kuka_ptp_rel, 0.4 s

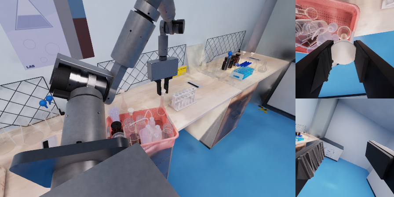R joints 122 13 22 -114 98 140 20, 219 -512 741, 99 6 12, 0 -89 46, 72. L joints -64 76 -57 104 -29 57 -47, 467 506 281, -1 -9 -100, 99 -16 0, 30. Base. Head 55 35. Camera 56 46 665, 47 67 -57, 82 -57 0

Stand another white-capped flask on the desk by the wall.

L: PTP_REL {A1 6.75, A2 -15.06, A3 3.93, A4 -18.52, A5 4.26, A6 7.25, A7 6.75}
L: GRIP(25.0)
